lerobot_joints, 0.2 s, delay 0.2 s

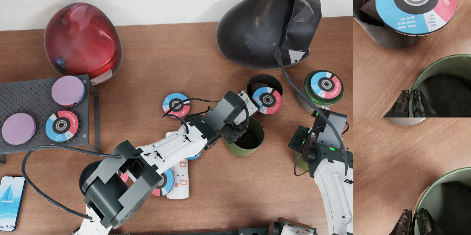R joints -19 71 36 -26 7 12, 266 -363 97, 42 -28 -86, -54 -84 1, 6. L joints -50 122 81 -7 4 5, 341 -177 83, 37 -56 -74, -84 -55 0, 7. Camera 42 10 909, 36 0 -93, -4 -100 -1
{"right_j1.pos": -19.0, "right_j2.pos": 71.3, "right_j3.pos": 36.3, "right_j4.pos": -25.5, "right_j5.pos": 6.7, "right_j6.pos": 11.5, "right_grip.pos": 6, "left_j1.pos": -50.3, "left_j2.pos": 122.2, "left_j3.pos": 80.9, "left_j4.pos": -7.5, "left_j5.pos": 4.3, "left_j6.pos": 4.8, "left_grip.pos": 8}

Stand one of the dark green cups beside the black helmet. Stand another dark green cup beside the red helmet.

{"right_j1.pos": -3.6, "right_j2.pos": 63.3, "right_j3.pos": 51.4, "right_j4.pos": -43.7, "right_j5.pos": 3.9, "right_j6.pos": 6.8, "right_grip.pos": 0, "left_j1.pos": -41.7, "left_j2.pos": 106.2, "left_j3.pos": 72.0, "left_j4.pos": -11.6, "left_j5.pos": 0.8, "left_j6.pos": 0.9, "left_grip.pos": 0}
